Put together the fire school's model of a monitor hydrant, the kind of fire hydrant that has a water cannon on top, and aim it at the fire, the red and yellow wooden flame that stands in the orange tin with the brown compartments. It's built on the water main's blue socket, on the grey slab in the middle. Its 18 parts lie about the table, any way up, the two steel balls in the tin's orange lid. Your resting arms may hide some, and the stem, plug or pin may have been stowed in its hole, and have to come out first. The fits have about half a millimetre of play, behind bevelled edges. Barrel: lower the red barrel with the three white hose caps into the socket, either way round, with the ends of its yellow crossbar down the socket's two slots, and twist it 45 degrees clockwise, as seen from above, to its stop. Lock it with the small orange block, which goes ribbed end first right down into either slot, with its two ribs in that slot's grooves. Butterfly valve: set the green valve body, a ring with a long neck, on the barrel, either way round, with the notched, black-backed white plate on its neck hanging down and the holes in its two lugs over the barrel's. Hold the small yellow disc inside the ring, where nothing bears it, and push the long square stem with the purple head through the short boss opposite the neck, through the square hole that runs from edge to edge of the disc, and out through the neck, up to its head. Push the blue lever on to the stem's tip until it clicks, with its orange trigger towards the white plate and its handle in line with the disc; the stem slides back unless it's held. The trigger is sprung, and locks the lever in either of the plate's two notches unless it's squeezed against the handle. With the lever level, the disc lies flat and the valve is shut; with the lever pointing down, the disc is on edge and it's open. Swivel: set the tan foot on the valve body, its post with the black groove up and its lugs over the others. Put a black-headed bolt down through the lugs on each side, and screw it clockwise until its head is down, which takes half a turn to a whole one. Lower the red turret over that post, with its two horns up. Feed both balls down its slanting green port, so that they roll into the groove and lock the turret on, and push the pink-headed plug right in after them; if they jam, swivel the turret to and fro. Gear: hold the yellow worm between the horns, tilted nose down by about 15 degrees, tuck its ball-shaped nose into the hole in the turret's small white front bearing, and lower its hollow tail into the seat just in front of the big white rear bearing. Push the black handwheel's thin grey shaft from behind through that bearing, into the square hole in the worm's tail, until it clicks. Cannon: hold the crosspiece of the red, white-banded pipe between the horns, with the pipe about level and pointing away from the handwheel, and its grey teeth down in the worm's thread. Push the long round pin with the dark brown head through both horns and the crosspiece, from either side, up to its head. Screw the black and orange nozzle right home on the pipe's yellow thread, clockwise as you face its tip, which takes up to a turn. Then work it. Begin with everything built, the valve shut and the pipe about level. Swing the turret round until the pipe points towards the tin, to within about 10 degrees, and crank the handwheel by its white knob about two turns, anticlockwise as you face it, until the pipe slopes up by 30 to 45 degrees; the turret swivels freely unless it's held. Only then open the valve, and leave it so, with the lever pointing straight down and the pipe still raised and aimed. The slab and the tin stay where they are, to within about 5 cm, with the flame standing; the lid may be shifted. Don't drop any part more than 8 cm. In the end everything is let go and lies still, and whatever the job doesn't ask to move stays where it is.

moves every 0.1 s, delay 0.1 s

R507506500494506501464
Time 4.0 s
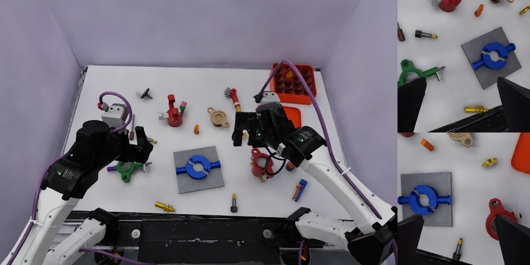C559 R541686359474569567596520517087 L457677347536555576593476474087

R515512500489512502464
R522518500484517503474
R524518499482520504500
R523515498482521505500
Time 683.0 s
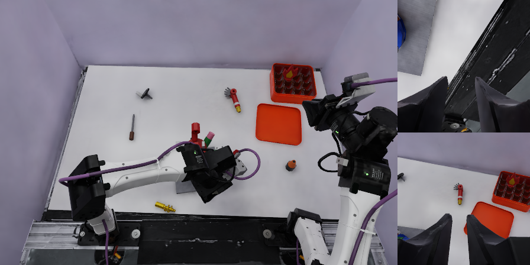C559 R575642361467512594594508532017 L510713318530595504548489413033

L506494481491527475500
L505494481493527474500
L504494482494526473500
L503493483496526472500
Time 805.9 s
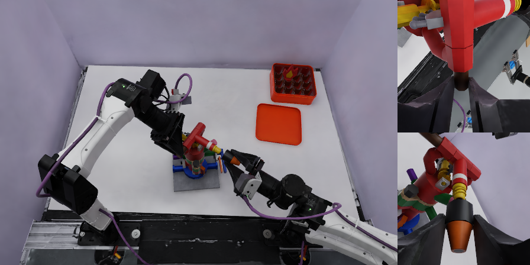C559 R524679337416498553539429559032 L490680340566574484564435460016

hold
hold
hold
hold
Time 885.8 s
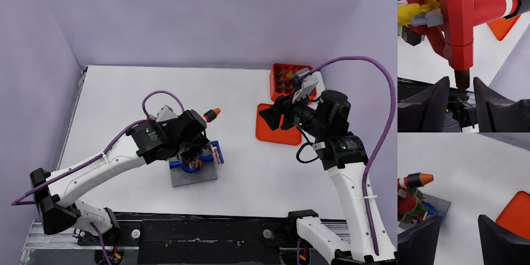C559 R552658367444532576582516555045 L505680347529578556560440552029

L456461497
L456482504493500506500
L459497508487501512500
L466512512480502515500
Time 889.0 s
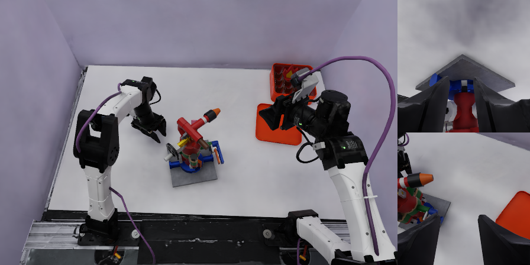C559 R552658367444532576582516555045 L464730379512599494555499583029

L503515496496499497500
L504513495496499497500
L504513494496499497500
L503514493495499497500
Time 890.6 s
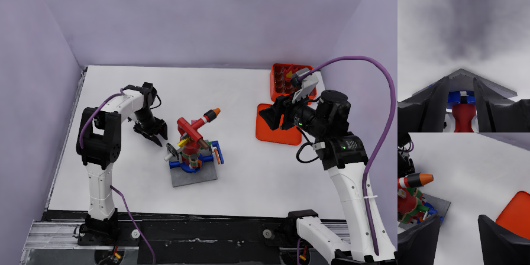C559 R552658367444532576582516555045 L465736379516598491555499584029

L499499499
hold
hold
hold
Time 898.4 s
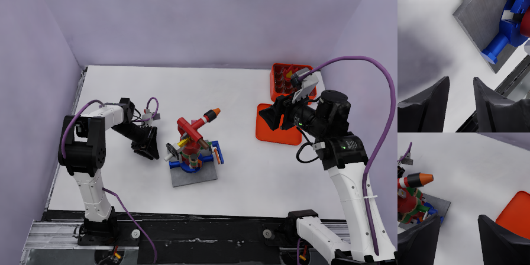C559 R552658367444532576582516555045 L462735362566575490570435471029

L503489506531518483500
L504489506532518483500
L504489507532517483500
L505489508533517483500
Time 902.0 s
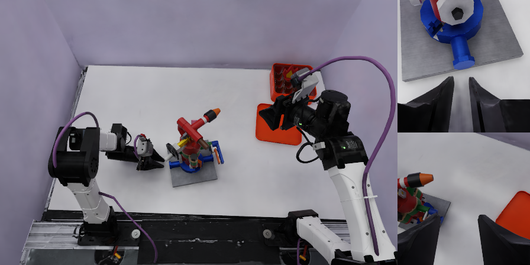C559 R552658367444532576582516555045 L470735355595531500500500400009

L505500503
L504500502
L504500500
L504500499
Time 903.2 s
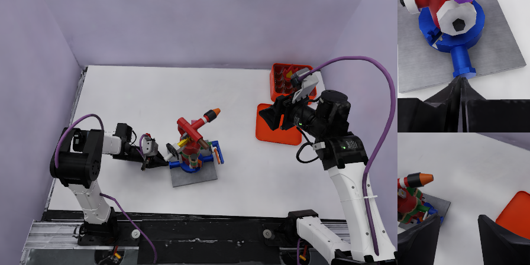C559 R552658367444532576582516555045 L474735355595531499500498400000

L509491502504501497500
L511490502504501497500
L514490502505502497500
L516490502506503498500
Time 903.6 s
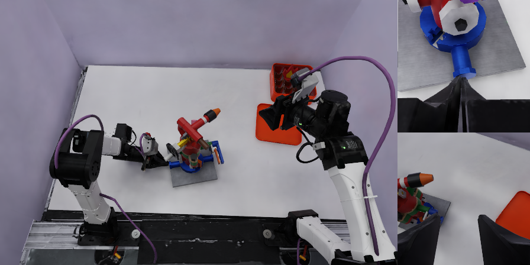C559 R552658367444532576582516555045 L474735355595531501502495400000

L518490502507503498500
L520490502507504498500
L519490501507503498500
L519491501506503498500
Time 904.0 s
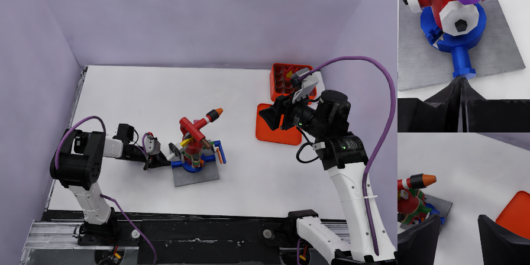C559 R552658367444532576582516555045 L477735355595531501502495400000

L519491501506503498500
L519492499506503498500
L518492498506503498500
L516493498506503498500
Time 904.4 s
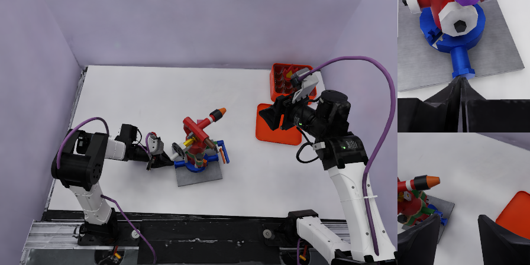C559 R552658367444532576582516555045 L479735355595530500502495400000

L513492499505503498500
L511492499505503498500
L510492499505503499500
L510492499506503499500
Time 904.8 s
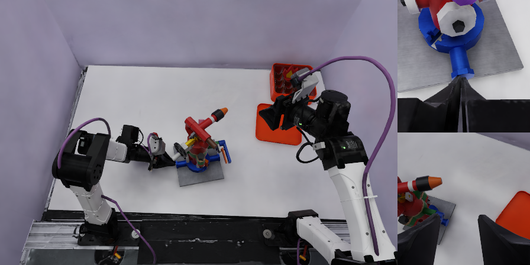C559 R552658367444532576582516555045 L481735355595530500502495400000

L510493499506503499500
L510492499506503499500
L510492499506503499500
L510492499506503499500
L510492499506503499500
L510492499506503499500
L510492499506503499500
L510492499506503499500
L510492499506503499500
L510492499506503499500
L510492499506503499500
R493509495501500499486 L510492499506503499536
R486519489503499499486 L510492499506503499536
R480530483505499498490 L501494498505503500530
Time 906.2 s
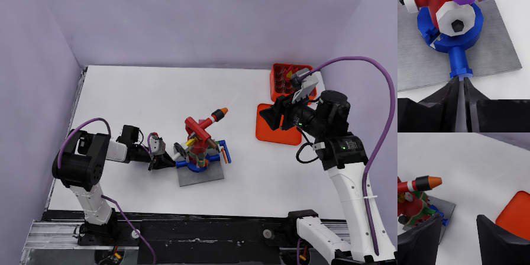C559 R551660366443532576582515555037 L481735354595530499502493400019

R478531481508499498500 L492494503507502501500
R482523487511500499500 L486496502506502501500
R481519489513501500500 L483494504505500503500
R480517490515501501500 L483492505505498504500
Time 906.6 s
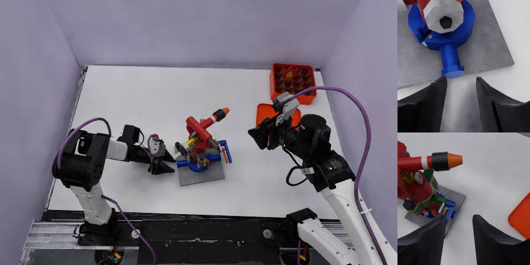C559 R543672358439532573578510561032 L480735353595531497499494400035

R477516488515501502500 L485490505505497505500
R475511487516501504500 L484486503503493504500
R474506488516502506500 L482485503500489503500
R475503489515503507500 L480487501498487503500
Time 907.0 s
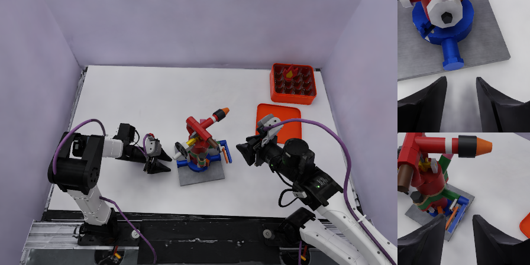C559 R536681351435526572575503566032 L477733353595532498499495400035

R473499491514504509500 L481484494493483505500
R472495493514505511500 L482478491490480508500
R472486498513505515500 L484470489488477509500
R473478504512505517500 L484466490486474509500
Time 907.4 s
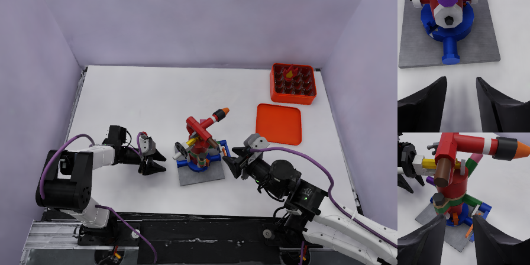C559 R524685343430513570570497571032 L473725350594533509512492401035

R479483511509505513500 L486469486482472507500
R482489513506505509500 L488473483479471506500
R484495515504503506500 L492474482478470503500
R483496516503502506500 L495474482478470500500
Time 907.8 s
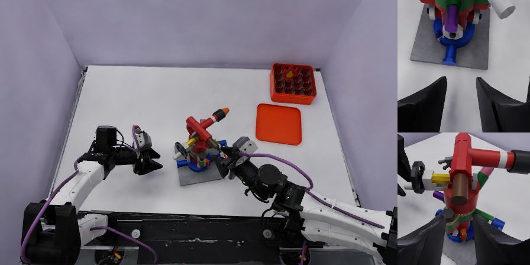C559 R516686345431506572572498570032 L471710347589537525532486406035

R488494512503502505500 L499473484478470496500
R493490507503501505500 L500474489479472493500
R498484504504501506500 L499482496483476494500
R500484503504501505500 L500485505487479493500
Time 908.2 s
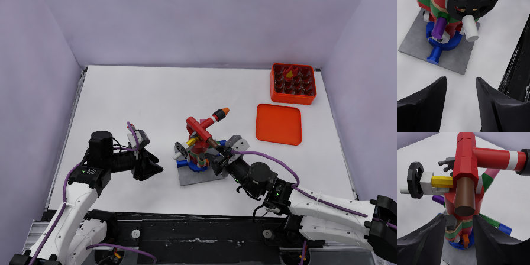C559 R512689348431505572572498569032 L472699339585537536548471417035

R500487503503501504500 L501483512491480492500
R501490503502501503500 L503480515494481491500
R501491502502501502500 L503477517498482491500
R500493501 L502476518501484492500
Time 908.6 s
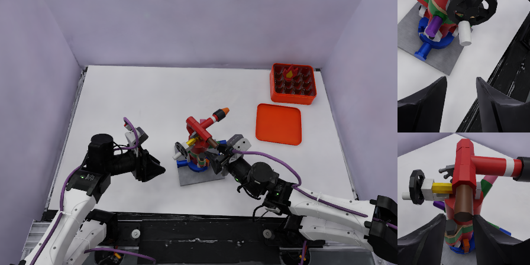C559 R512687348431502572572499569032 L474697337583538540554457428035

R500494500 L500481518503486494500
R500495500 L500487517503489496500
R500496500 L502490516504491497500
R500496500 L504493514504492497500
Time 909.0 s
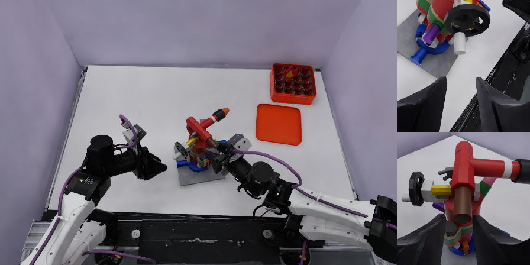C559 R512686349431501573573499569032 L476693338583534545556451433035

R499497500 L505494514504493497500
L505497514503493497500
L502498514503492498500
L500499515503492498500
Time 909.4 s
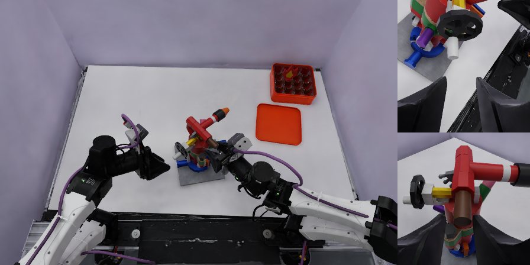C559 R512685349431500573573499569032 L478692337584533544555449433035

L498498515504492499500
L497497515505492499500
L497498515505492499500
L497498514505493499500
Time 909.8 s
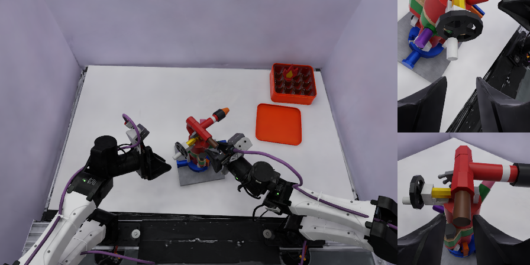C559 R512685349432500573573499568032 L479693338584532544555448434035

L497497513505494499500
L498495510504495499500
L499495507504497500500
L499497504
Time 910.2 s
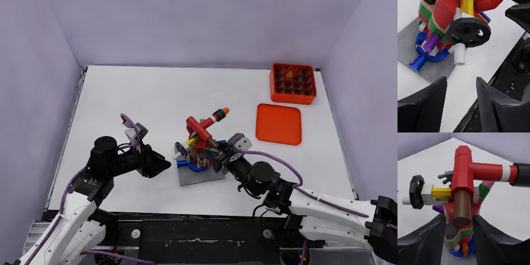C559 R512685349432500573573499568032 L478693341581531549558450436035

hold
hold
hold
hold
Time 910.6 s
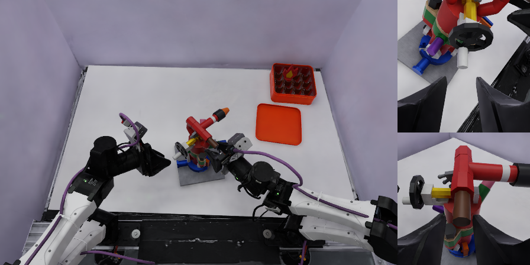C559 R512685349432500573573499568032 L478692342580530551559451436035

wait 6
R506502496499501499500
R511504493498502498500
R515503489498503498500
R517503486498502498500
R515507484498501497500
R514511484497500496500
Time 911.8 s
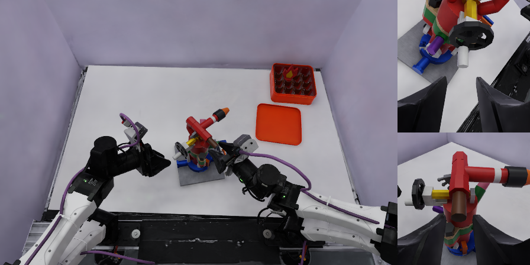C559 R515681347433497574574500567032 L478693341580531551559451436035

R510512488497499495468
R506511492496499494468
R503507497496500495480
R501499498497500496500
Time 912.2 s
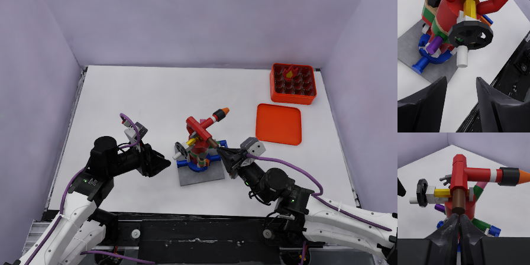C559 R518679344433497574574500567000 L478693341581531550559451436035

R500495498
R500496498
R499502499
R497503500499499499500
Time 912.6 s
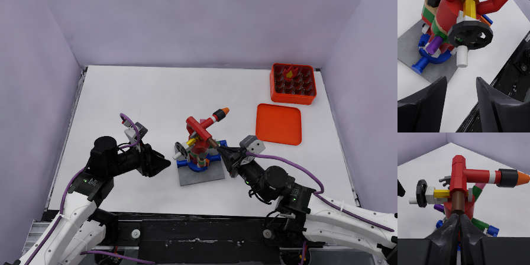C559 R518677344433499575575500567000 L478693341581531550559450436035

R496502501
R495501502
R495498502
R495495502
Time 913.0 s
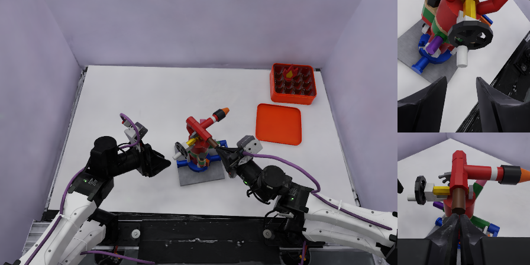C559 R517679344433501575575499567000 L478693341581531550559450436035

R496495503
R496495504
R497496503
R497496501
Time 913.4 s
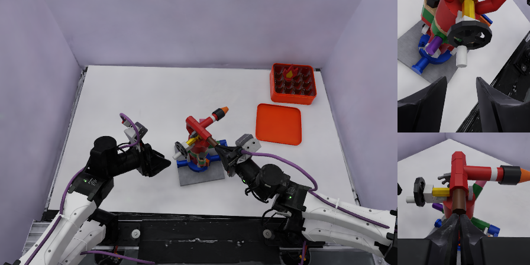C559 R516679345434501575575499566000 L478692341581531550559451436035

R498497500
R498497500
R498497500
R498497500
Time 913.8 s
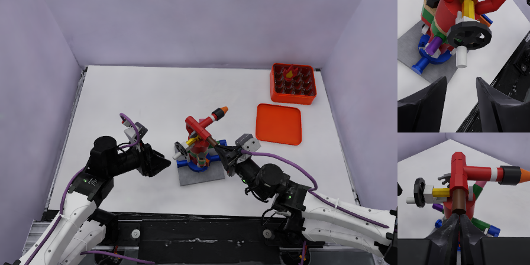C559 R516679345434501575575499566000 L478692341581531550559451436035

R498497500
R498497500
R498497500
R498497500
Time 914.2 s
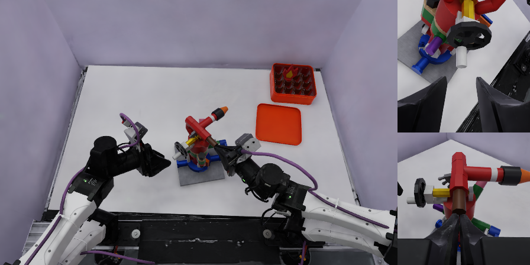C559 R516679345433500574574499567000 L478692341581531550559451436035

R499497500
R499497500
R499498500
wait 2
R499498500
R499498500
R498497501
R497496502
R496496503
R497495503
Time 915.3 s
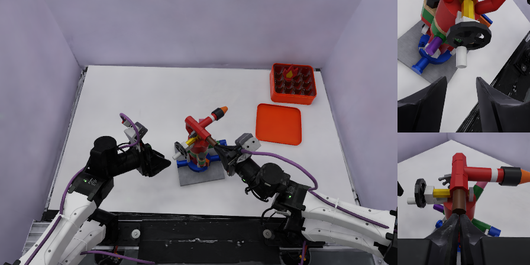C559 R516679346433500574574499567000 L478692341581531550559451436035

R497495503
R498495502
R499495502
R499495501
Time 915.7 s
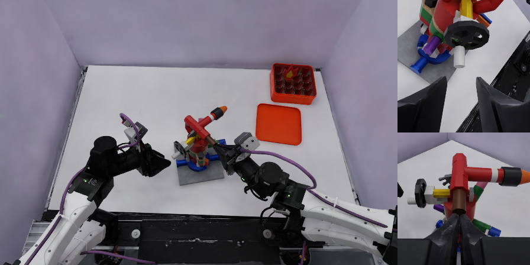C559 R515678346433500574574499567000 L478692341581531550559451436035

R499495501
R499495501
R499495501
R499495501
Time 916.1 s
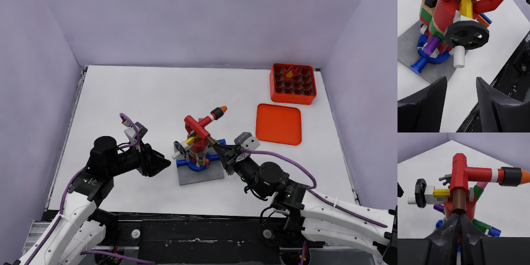C559 R515678346433500574574499567000 L478692341581531550559451436035

R499495501
R499495501
R499495501
R499495501
R499495501
R499495501
R499495501
R501496500500501501500
R503497498
R505497496
R505499495
R506501494
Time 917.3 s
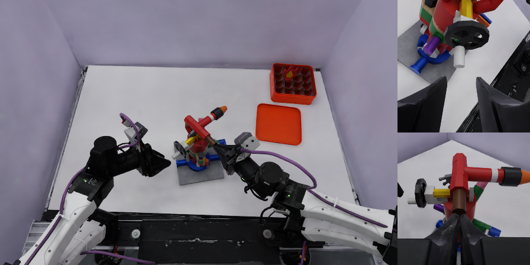C559 R515678346433500574574499567000 L478692341581530550559451436035

R508501493
R507499491499501501500
R506499490499500501500
R504509493499500500532
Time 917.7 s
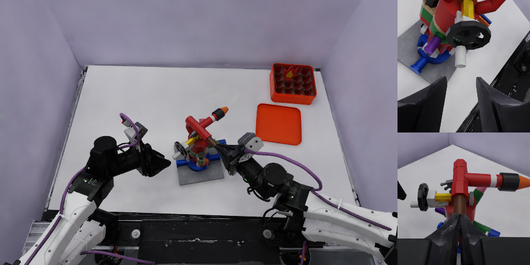C559 R516675345432497574574500568000 L478692341581530550559451436035

R503519495498500499532
R501528496498500498527
R499534496498499497500
R495532501498499497500
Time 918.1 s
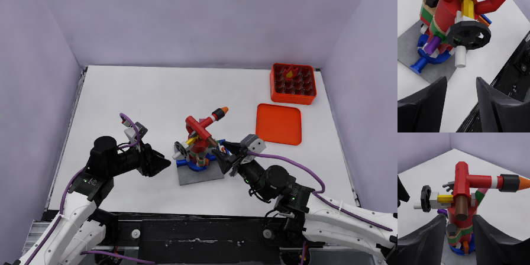C559 R517676344432495573573501568031 L478692341581530550559451436035

R492525506498499497500
R494518505
R495515506
R495512505
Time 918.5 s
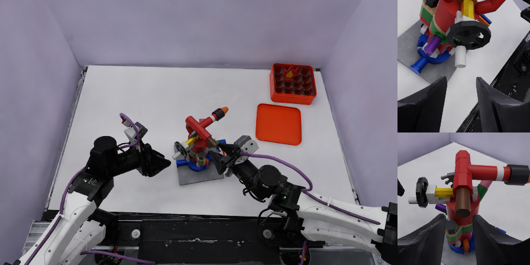C559 R514681346432497573573501568031 L478692341581530550559451436035

R495512505
R496512503
R497510501499500498500
R498510502
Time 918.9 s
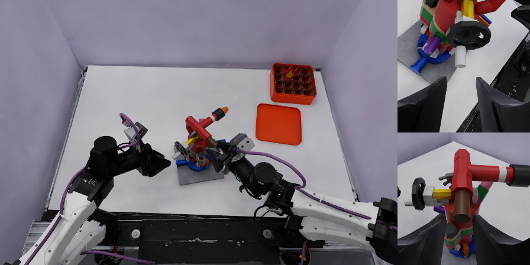C559 R512683348432498573573501568031 L478692341581530550559451436035

R498512503
R498512504498500497500
R499509502
R500507500
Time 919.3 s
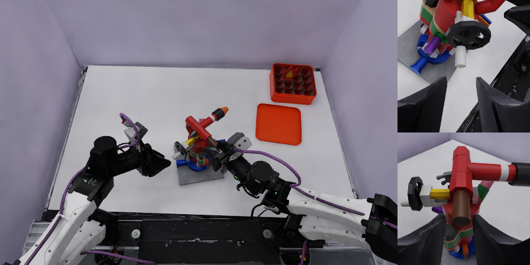C559 R511685350432499574574500568031 L478692341581530550559451436035

R500503498
R500503498
R500503498
R500503498
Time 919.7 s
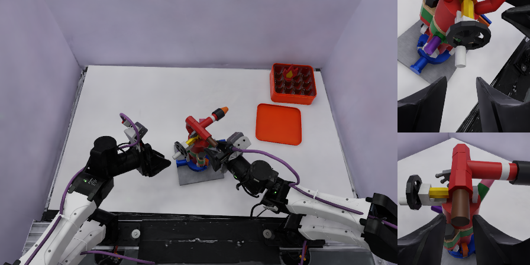C559 R511686350432500573573500568031 L478692341581530550559451436035

R500503498
R501503498
R501503499
R501503499
R501503499
R501502499
R501502500
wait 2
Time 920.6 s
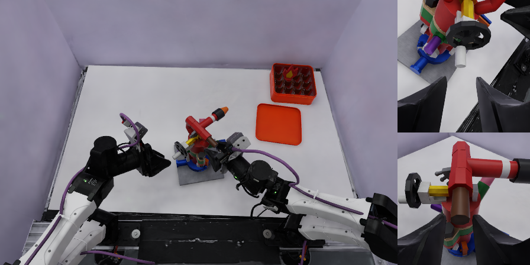C559 R511687350432501573573500568031 L478692341581530550559451436035

hold
R497499504501500502500
R493498507
R493498507502500503500
R491498508
R492494509502500503500
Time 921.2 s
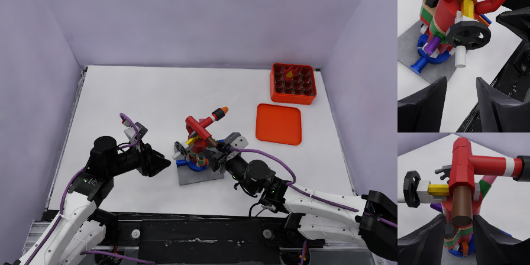C559 R510688351432502573573500568031 L478692341581530550559451436035

R492494510502500503500
R493493508502499502500
R493493508502499502500
R493494508
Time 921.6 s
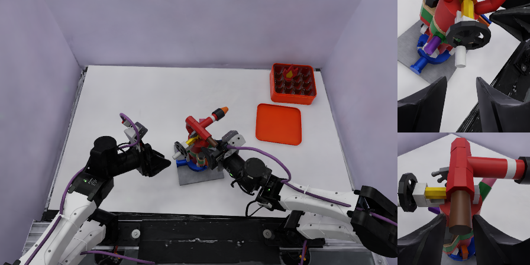C559 R509689353433502574574500567031 L478692341581530550559451436035

R492496508
R494496506
R495494504
R496491503502499502500
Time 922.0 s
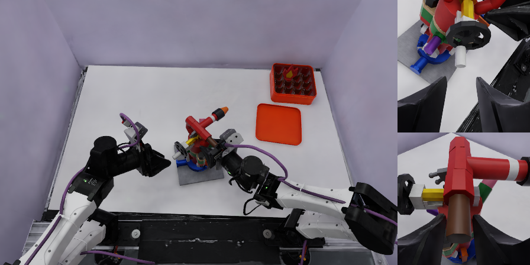C559 R508690355433503574574499567031 L478692341581530550559451436036

R496491503
R497492503
R497495502
R498497502
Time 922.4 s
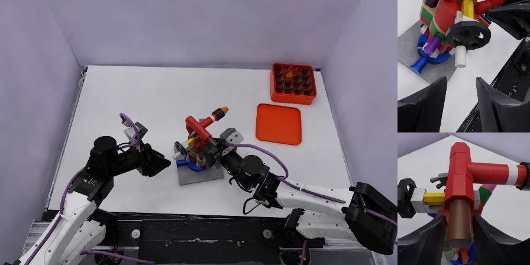C559 R507689355432501574574500568031 L478692341581530550559451436036

R498498501
R499498501
R499497501
R500498500
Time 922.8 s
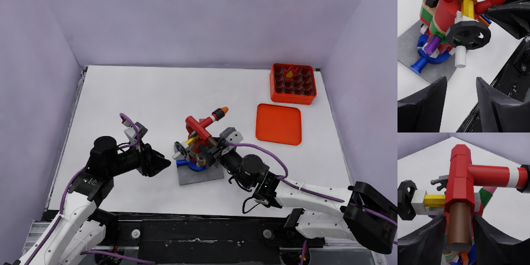C559 R507688355432501573573500568031 L478692341581530550559451436036

hold
hold
R501501500500500500468
R501502500500500500468
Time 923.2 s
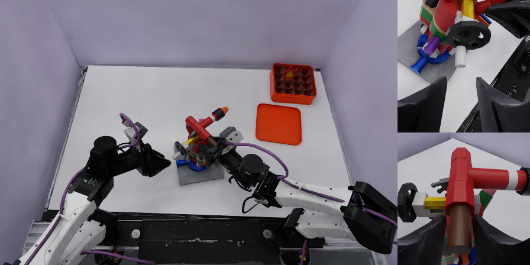C559 R507688355432500573573500568027 L478692341581530550559451436036

R501502500500500500477
R501501500500501500477
R501502500500501500477
hold
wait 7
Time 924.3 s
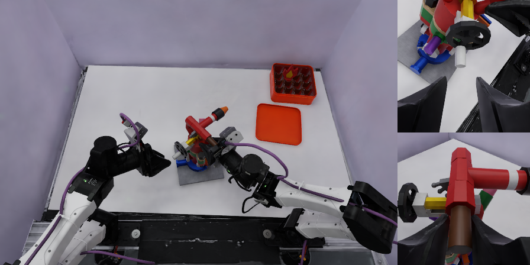C559 R507688355432500573573500568024 L478692341581530550559451436036

hold
hold
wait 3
L504500505501500499500
L508500510
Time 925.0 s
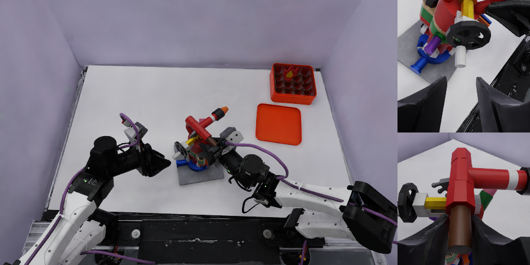C559 R507688355432499573573501568024 L478692341581530550559451436036

L512501513
L513504513
L509501511
L508499510502497499500
